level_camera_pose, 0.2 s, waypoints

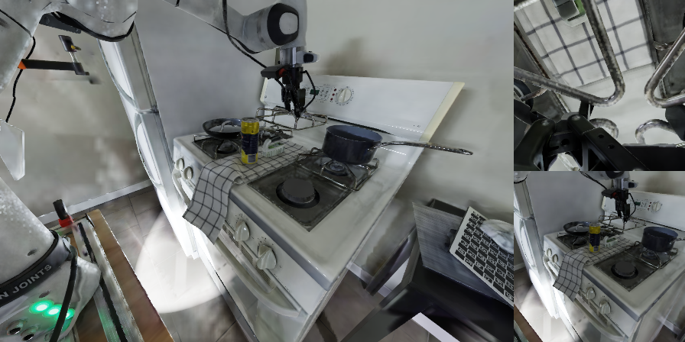R 149 150 684, 15 99 3, -31 2 95, 73. Camera 282, 2 53 85, 100 -4 0
R537537421515599503469502595073

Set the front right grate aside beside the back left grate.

R546551430512599511470493595034
